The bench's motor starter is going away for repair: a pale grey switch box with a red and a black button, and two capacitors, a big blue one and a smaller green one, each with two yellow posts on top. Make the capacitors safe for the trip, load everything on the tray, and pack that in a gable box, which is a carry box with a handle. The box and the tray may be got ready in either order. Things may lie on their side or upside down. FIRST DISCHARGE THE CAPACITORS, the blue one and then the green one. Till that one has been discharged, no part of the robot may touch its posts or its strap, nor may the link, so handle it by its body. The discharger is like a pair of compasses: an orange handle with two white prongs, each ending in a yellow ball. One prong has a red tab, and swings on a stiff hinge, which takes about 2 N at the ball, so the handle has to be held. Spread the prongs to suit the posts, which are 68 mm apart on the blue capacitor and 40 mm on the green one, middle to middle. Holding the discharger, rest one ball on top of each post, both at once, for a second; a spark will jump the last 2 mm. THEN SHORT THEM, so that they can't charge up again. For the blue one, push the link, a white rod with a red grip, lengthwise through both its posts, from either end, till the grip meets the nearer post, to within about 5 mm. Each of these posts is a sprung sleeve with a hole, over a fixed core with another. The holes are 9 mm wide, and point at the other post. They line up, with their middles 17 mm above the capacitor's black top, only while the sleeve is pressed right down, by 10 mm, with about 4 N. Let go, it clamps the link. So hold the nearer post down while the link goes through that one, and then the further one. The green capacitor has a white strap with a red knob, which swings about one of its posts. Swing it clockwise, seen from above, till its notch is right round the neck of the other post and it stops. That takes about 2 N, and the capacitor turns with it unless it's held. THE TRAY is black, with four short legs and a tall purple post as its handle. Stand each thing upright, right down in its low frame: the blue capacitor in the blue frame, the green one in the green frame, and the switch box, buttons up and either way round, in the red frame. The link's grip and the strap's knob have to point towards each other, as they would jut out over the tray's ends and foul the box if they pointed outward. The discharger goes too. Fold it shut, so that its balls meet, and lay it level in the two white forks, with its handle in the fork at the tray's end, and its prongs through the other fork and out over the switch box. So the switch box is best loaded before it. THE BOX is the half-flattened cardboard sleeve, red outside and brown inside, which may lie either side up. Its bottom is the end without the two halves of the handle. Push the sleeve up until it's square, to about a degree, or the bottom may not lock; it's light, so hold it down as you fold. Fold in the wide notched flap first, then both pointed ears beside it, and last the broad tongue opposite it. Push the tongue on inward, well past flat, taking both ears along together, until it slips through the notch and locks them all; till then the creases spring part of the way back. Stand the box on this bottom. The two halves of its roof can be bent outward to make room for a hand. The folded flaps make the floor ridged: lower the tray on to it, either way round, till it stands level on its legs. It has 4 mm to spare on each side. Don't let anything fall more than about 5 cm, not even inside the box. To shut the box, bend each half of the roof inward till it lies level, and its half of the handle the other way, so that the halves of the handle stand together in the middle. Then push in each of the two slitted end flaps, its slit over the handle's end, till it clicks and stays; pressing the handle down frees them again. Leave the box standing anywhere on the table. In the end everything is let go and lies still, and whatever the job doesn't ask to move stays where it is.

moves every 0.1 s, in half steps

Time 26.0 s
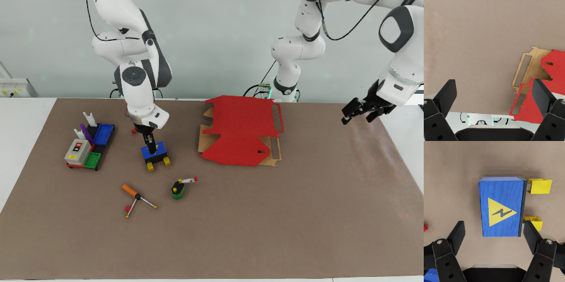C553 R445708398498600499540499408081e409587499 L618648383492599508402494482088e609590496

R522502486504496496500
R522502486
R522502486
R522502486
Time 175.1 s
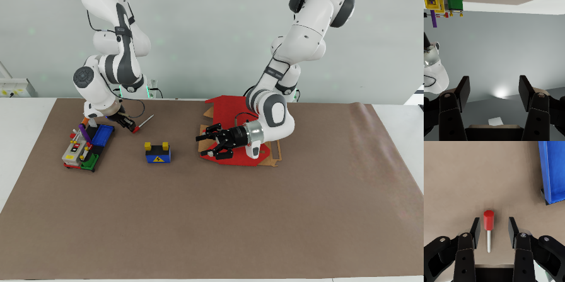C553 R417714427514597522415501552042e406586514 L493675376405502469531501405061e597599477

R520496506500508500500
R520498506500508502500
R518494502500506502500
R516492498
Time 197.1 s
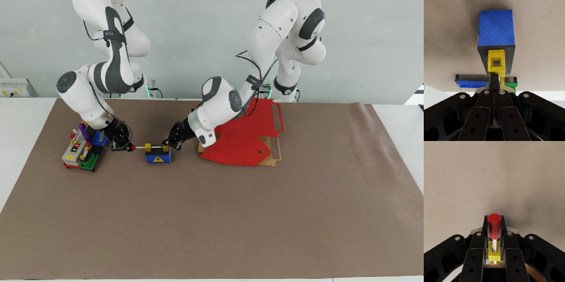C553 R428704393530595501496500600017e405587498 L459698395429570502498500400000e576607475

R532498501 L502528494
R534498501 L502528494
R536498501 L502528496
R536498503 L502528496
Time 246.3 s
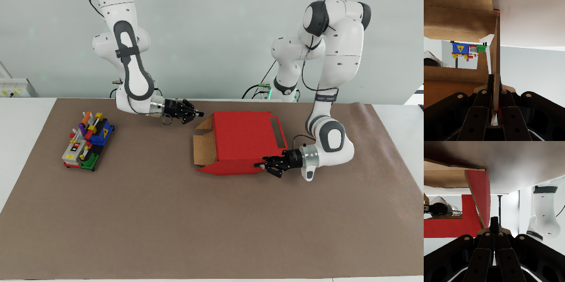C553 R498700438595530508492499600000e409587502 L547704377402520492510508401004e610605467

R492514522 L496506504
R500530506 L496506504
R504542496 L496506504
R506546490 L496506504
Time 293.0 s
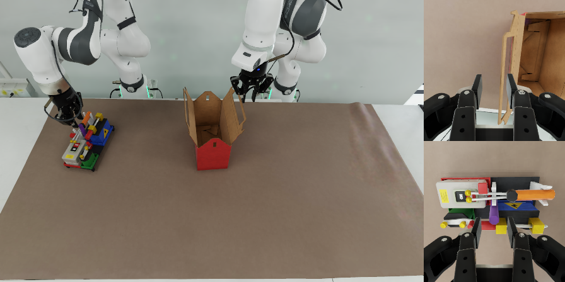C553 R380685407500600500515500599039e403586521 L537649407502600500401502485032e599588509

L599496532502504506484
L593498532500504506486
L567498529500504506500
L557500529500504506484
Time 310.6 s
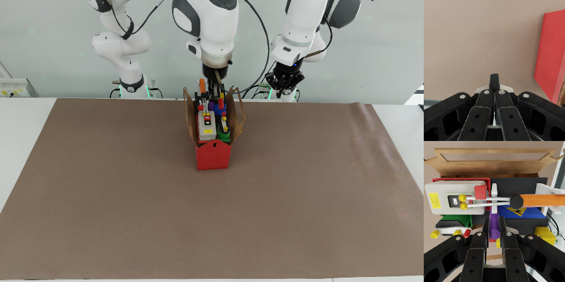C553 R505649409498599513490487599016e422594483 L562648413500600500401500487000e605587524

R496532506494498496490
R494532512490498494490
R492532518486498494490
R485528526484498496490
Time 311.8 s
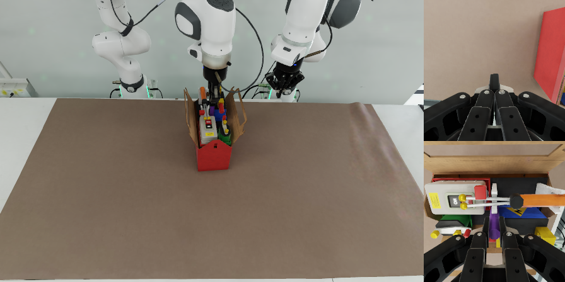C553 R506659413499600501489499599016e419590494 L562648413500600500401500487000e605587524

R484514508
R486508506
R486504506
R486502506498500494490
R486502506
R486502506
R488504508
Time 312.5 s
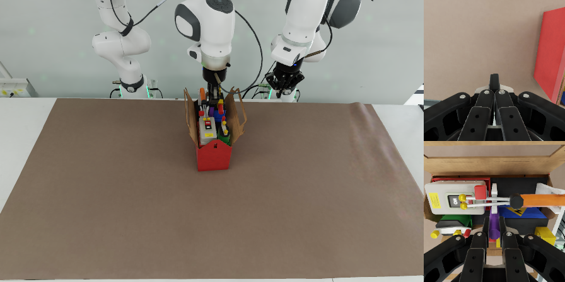C553 R505660412499600500489500599016e419590495 L562648413500600500401500487000e605587524

R488504508
R488504510
R492504512
R494506512
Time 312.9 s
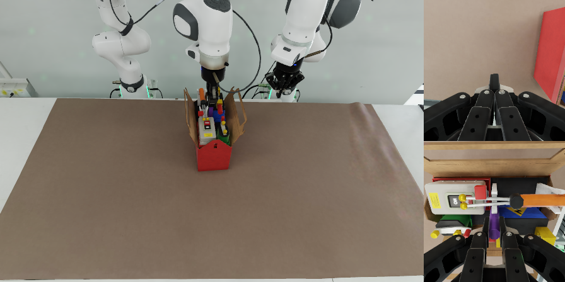C553 R504660412500600499489501599016e418589496 L562648413500600500401500487000e605587524

R494506510
R496504508
R498504506
R498502506
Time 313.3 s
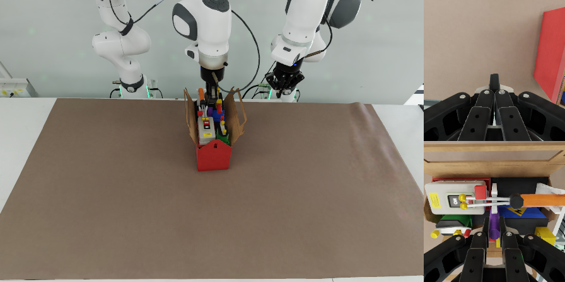C553 R504660413500600499489501599016e418589497 L562648413500600500401500487000e605587524

R498504506
R498504506
R498504506
R498502506
R498502506
R498502506
R498502504
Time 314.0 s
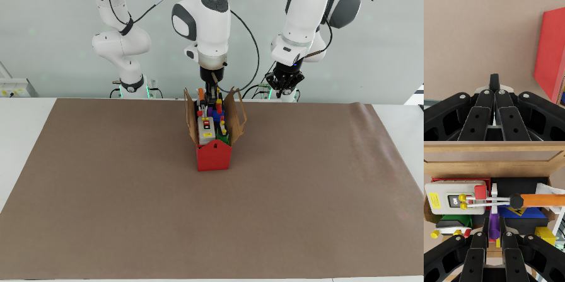C553 R504660413500600499489501599016e418589498 L562648413500600500401500487000e605587524

R500502504
R500502504
hold
hold
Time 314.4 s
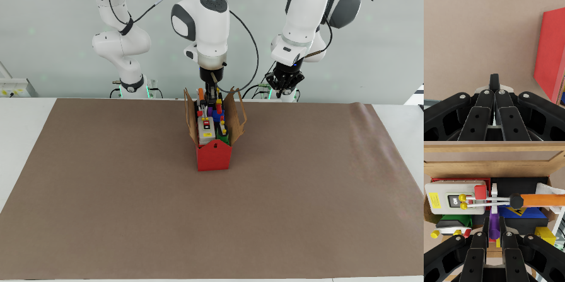C553 R504660413501600500489501599016e417589498 L562648413500600500401500487000e605587524

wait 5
R502512496
R504526492
R504540490502498502490
R506552488
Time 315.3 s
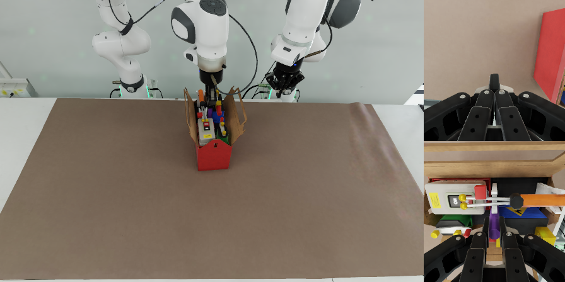C553 R504663413501600500489500599016e417589498 L562648413500600500401500487000e605587524

R506564488
R508572488
R506578488
R506580488
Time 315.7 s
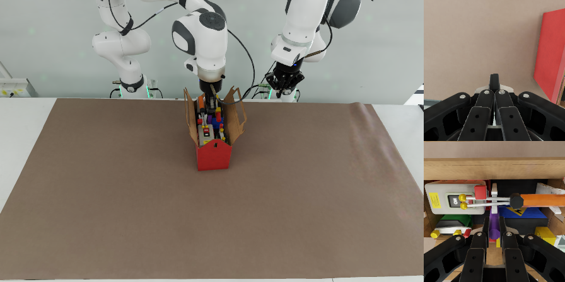C553 R504673413502600501489499599016e418589497 L562648413500600500401500487000e605587524

R506578490
R504574490
R504556488
R504550488
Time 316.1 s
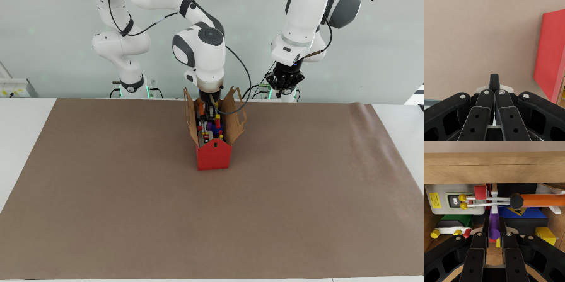C553 R504682414503600502489499599016e418590495 L562648413500600500401500487000e605587524

R504544488
R504542486
R504540486496498506490
R504538486496498506490
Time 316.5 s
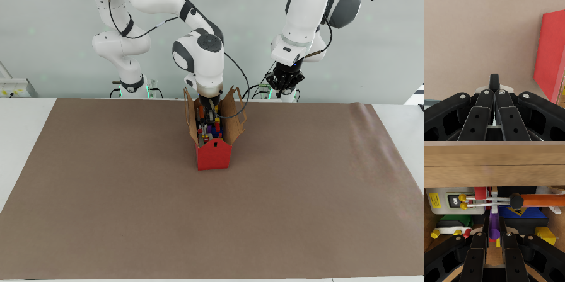C553 R504687414503600502489498599016e418590494 L562648413500600500401500487000e605587524

R504534486496498506490
R504532486496498506490
R504530486496498506490
R504530486496498506490
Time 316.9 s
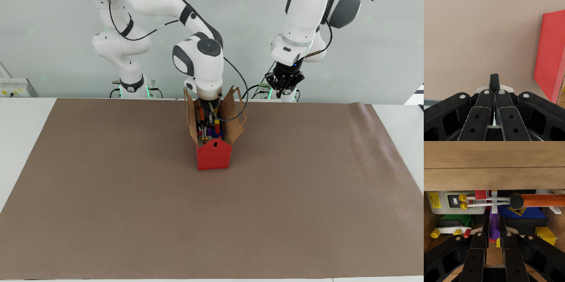C553 R504690414503600502489498599016e419590493 L562648413500600500401500487000e605587524

R504526486496498506490
R504520486496498506490
R504516486496500506490
R504514488496500508490
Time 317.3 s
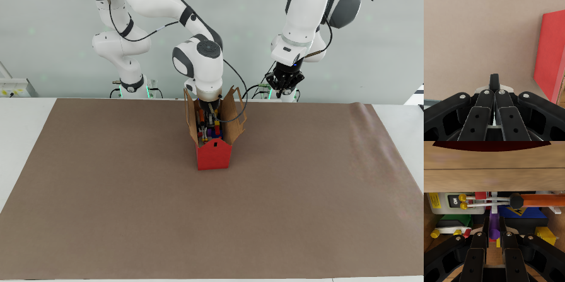C553 R504692414504600502489499599016e419590493 L562648413500600500401500487000e605587524

R502514488496500508490
R502514488496500508490
R504514488496500506490
R504514488496500506490
R504512488496500506490
R504512488498500508490
R502512490498500508490
R502512490498500508490
R502512488498500508490
R502512490498500508490
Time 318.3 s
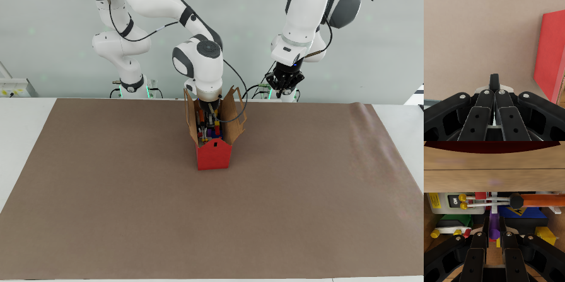C553 R504692413504600501489499599016e419590493 L562648413500600500401500487000e605587524

R502512490498500508514
R502512488498500508514
R502512490498500508514
R502514490498500508508
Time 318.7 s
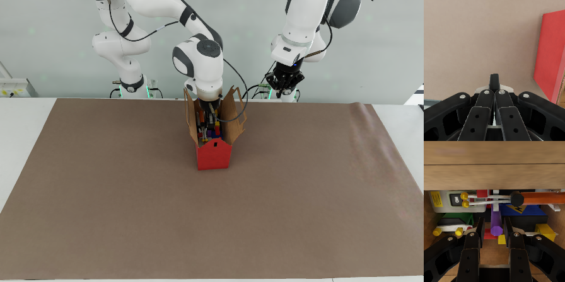C553 R505691413504600501489500599030e419590493 L562648413500600500401500487000e605587524

R500518492498500508500
R498520494498500508500
R498522496498500508500
R498522496500500510500
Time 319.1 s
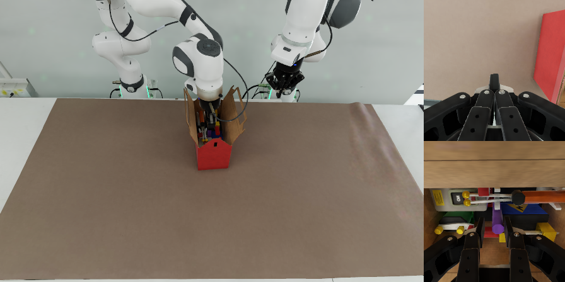C553 R505690413505600501489500599030e419590493 L562648413500600500401500487000e605587524

R496522496500500510500
R496522496500500510500
R496522496500500510500
R496492496500500510500
R496462496500500510500
R498434498500500508500
R496438500500500508500
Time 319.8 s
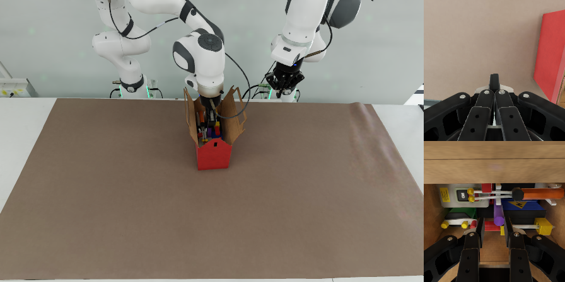C553 R505684412504600500489501599030e419590493 L562648413500600500401500487000e605587524

R496430504500500508500
R496428506502500508500
R496420506504500506500
R498438506504500506500
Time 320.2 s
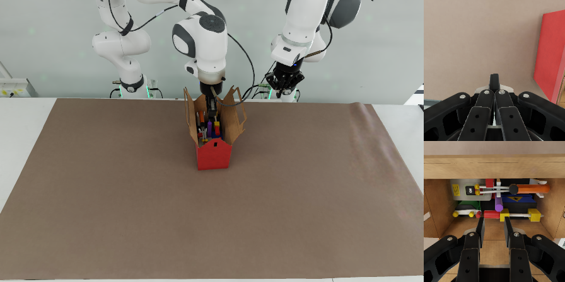C553 R505671411502600498489502599030e418589496 L562648413500600500401500487000e605587524

R498436504504498504500
R498434506504496502500
R496424506504494500500
R496446506506494500500
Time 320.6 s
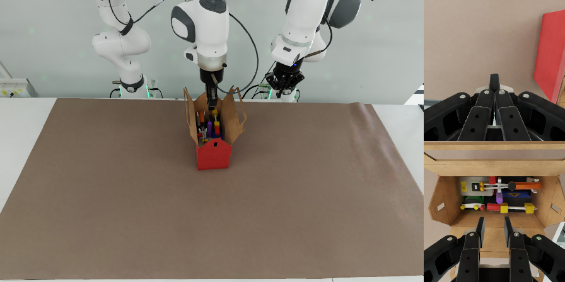C553 R504661411502600497488503599030e417589498 L562648413500600500401500487000e605587524

R488456506504480494495
R482468504504466488495
R472478503502456484492
R464486501498452480500
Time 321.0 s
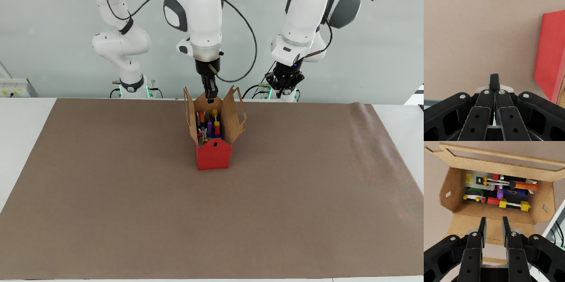C553 R503652411509600498472505596024e416588502 L562648413500600500401500487000e606587524

R460500503496450478493 L484504502500500516500
R460508505494450478500 L468508503497500532500
R460514507494450480492 L452512505495500548500
R460516507494450478500 L448516509493502554500
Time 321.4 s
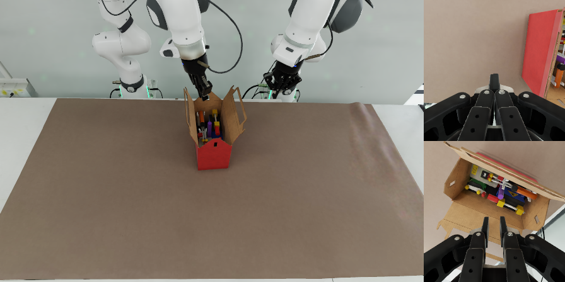C553 R498649410520598498451512586018e413587508 L558648412491600500401491486000e606587524

R462516505494450478492 L452516515491502558500
R464518505494450478500 L452514519489502558500
R466518503492450478493 L452512521489502558500
R468516505491450476500 L452512521489502558500
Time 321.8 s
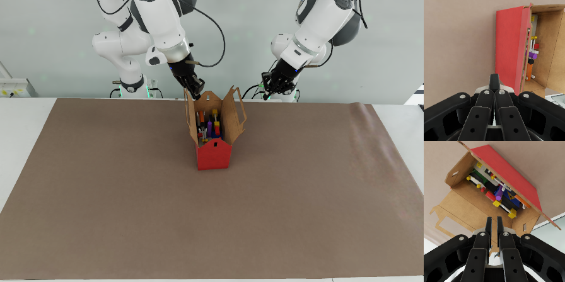C553 R492649409533594501430523568009e410586512 L549651412461592497409461487000e610587529

R470516505489452476494 L450512519489500558500
R470516507487452476500 L452512517487500558500
R472518507485454476495 L452520515487498558500
R474518509485454474500 L454526515487498556500
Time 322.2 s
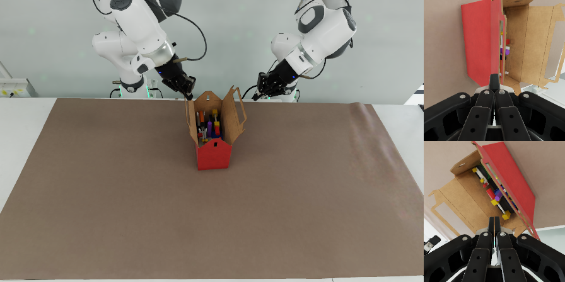C553 R486649408544590503420538546003e407586515 L540653414437578495423437490000e614588532

R478520510485458476500 L464550513489496550500
R482520510484462478500 L472568511489496542500
R488520510486468482500 L482572510491496534500
R488520512486468480500 L476576503491496526500
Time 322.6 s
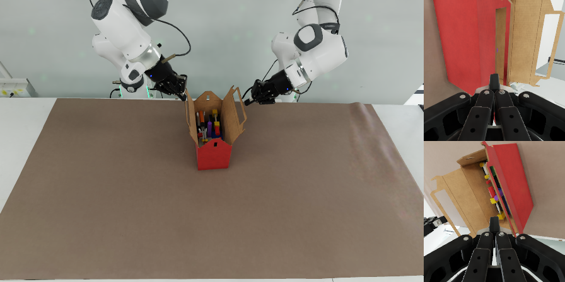C553 R482649408552585504417550526002e405586517 L535663416423563494437423492000e616588531

R488520512484466480498 L470578493492494520500
R488520510486472482498 L468570487494494514500
R488534510486472482498 L480550484494494508500
R490546510486472482498 L494530482496494504500
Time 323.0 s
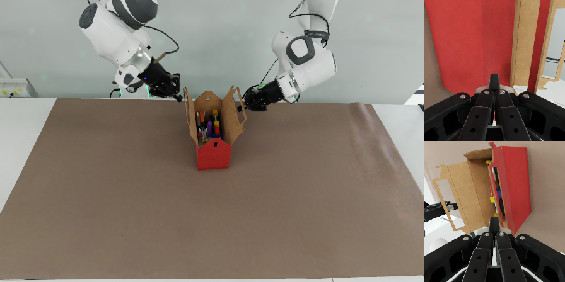C553 R478650407559580505419559508002e404586518 L530672418419559494442419492000e615587527

R492572510488474482498 L502512480494494504500
R494586510490478484498 L506500480494494504500
R498590510492484488498 L506498480494494504500
R504584508494486490498 L506498482494494504500
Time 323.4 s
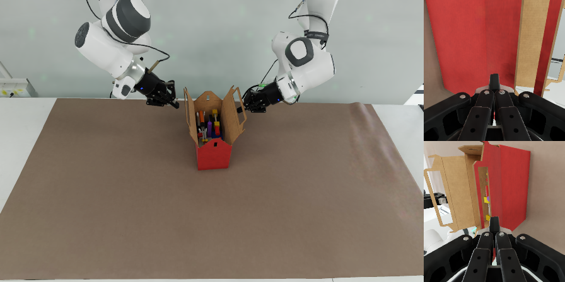C553 R476658407564577506423564496002e403586517 L530673417419559494442419492000e615587526

R508566506498490494498 L504498482494494504500
R518556504500492494498 L504498482494494504500
R524548503502496496498 L504498482494494504500
R528546503502496496498 L504498482494494504500
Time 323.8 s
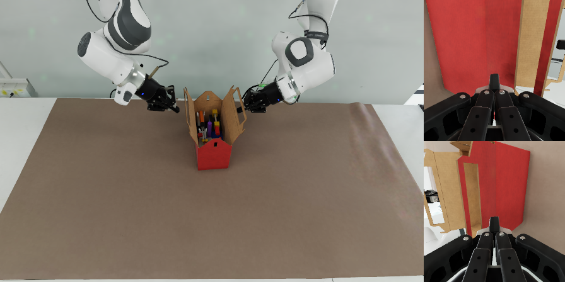C553 R476665408565575506425566492002e403586517 L530673417419559494442419492000e615587526

R526544503504496498498 L504498482494494504500
R526542503504496498498 L504500486494494504500
R526542503504496498498 L504502490
R526542501504496496498 L504506496
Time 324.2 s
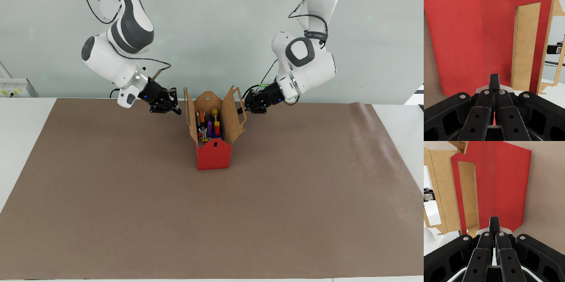C553 R477667409566575506425566491002e403586516 L530672415418557490443418493000e615587526

R526540503 L504508500
R522534500 L504508502
R518530500 L504508502
R518526502 L504508502
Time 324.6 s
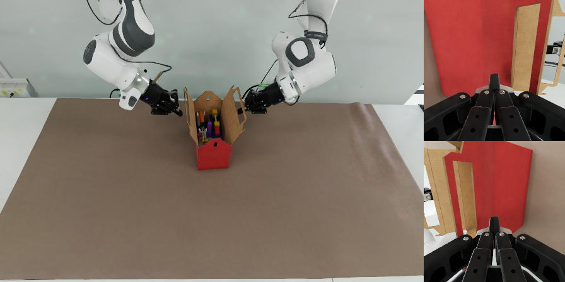C553 R478669409566575506426566490002e403586515 L530672415418557490443418493000e615587526

R518524502 L504508502
R518524502 L504508502
R516524502 L502506502
R516524502
R514522500
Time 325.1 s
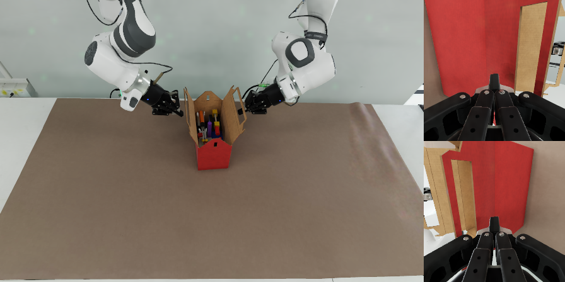C553 R479670409566574507426567491002e403586514 L530673415418557490443418493000e615587526

R512520500
R510516500
R510514500
R510514500
R510514500
R510514500
R508514498
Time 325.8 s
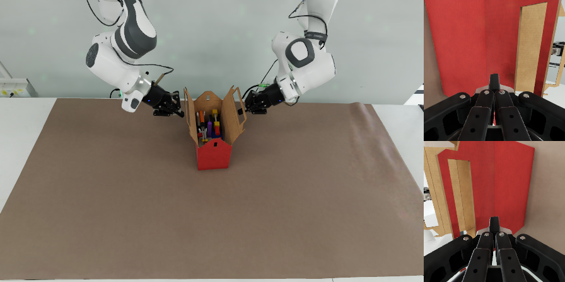C553 R480671409567574508426567491002e403586513 L530673415418557490443418493000e615587526

R506510498
R502506498
hold
hold
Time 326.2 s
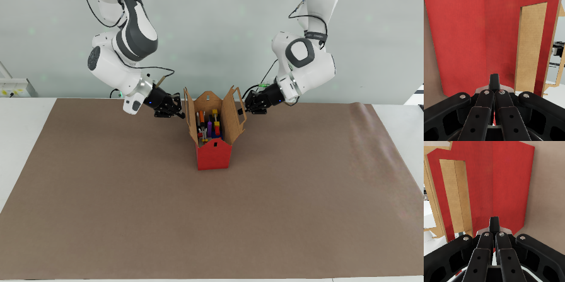C553 R480673409566574508426567491002e404586512 L530673415418557490443418493000e615587526

R500496498
R500496498
hold
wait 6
R496454498498500516514
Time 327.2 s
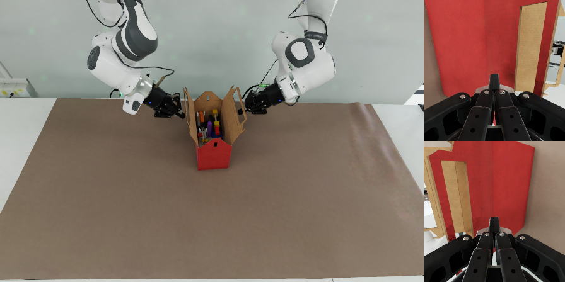C553 R480672409567574508426567491002e404586513 L530673415419557490443418493000e615587526

R488412498495500532500
R482386502495500546507
R480374508495502552495
R492402514495502552500
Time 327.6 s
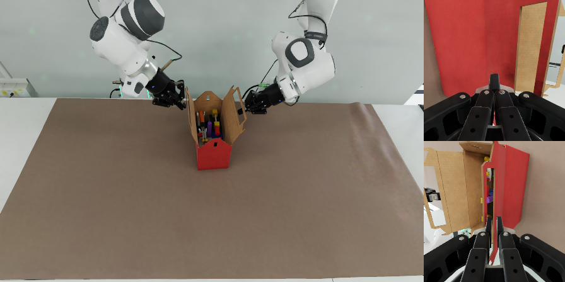C553 R481656408553585506416553488009e404586515 L530673415419557490443418493000e615587526

R504434514497504550500
R528474515497504552510
R548498513497504554510
R544510505497504544510
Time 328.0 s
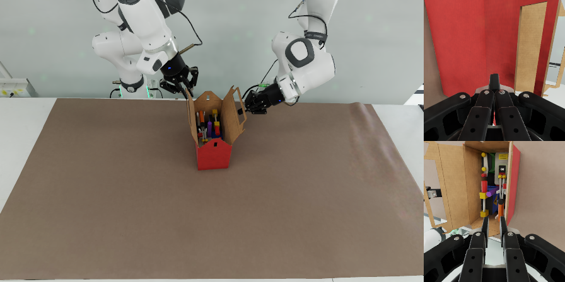C553 R487649412534594503407534486019e407586514 L530673415419557490443418493000e615587526

R554514501497504544507
R556516497497504546506
R550512495497506544506
R554524495497506542500
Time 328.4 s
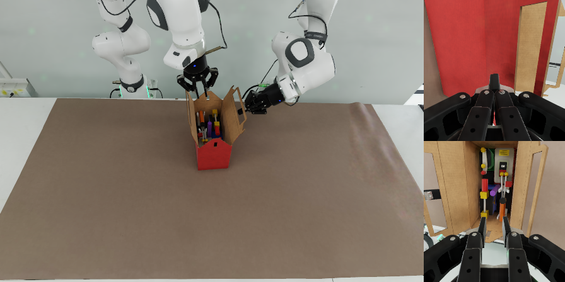C553 R498652415516599502402516486026e412587507 L530673415419557490443418493000e615587526

R552538493495506540500
R532564489495506532500
R514582484496506522500
R496570482496506516500
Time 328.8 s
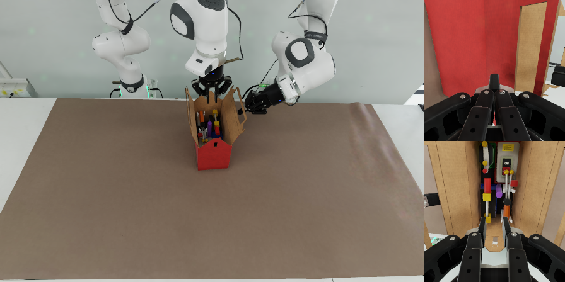C553 R505661416505600503401505486026e417588499 L530673415419557490443418493000e615587526

R484570480494506512500
R480568484492504510500
R480568488492504510500
R480552490492504510500
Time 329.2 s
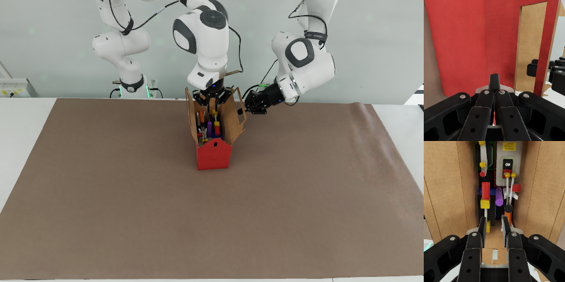C553 R506670415504600504401504486026e418589496 L530673415419557490443418493000e615587526

R480546490492504508500
R482540488490504508500
R482538490490504508500
R480534490490504508500
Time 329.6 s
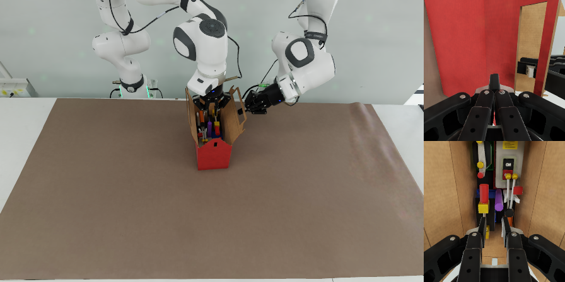C553 R505676415504600504401505487026e419589496 L530673415419557490443418493000e615587526

R480532490492504510500
R482528490492504510500
R482526488492504510500
R484526488490504508500
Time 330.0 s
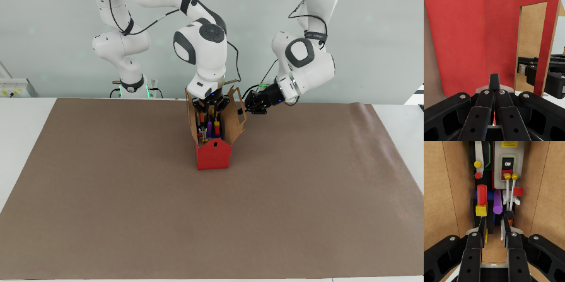C553 R505679415504600504401504487026e419590495 L530673415419557490443418493000e615587526

R484526488490504508500
R484520490492504508500
R484514490492504508500
R484508490492502508500
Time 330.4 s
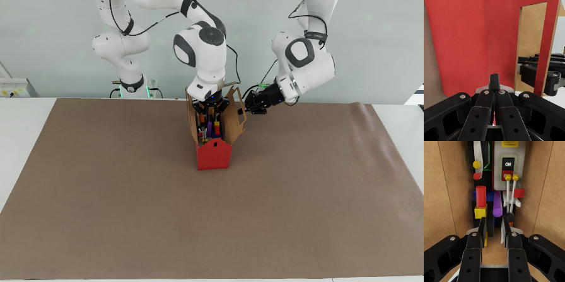C553 R505681415504600504401504487026e419590495 L530673415419557490443418493000e615587526

R484506488492502508500
R484506490492502508500
R484506490492502508500
R484506490492502508500
R484506490492502508500
R484506490492502508500
R488506492492504508500
R492504494494504506500
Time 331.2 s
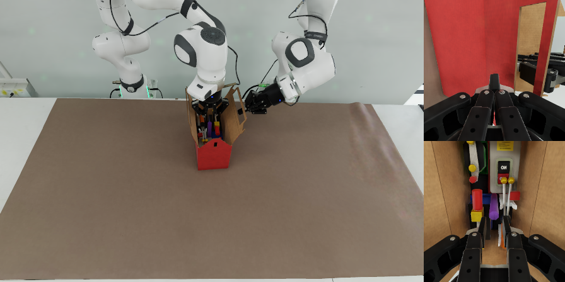C553 R504682414501600501401501487026e419590495 L530673415418557490443418493000e615587526

R494502498
R496500498
R494500496
R494500496
R496500496
R496500496
R496500496
R496500498
R496500498
R496500498
R496500498
R496508498500500500507
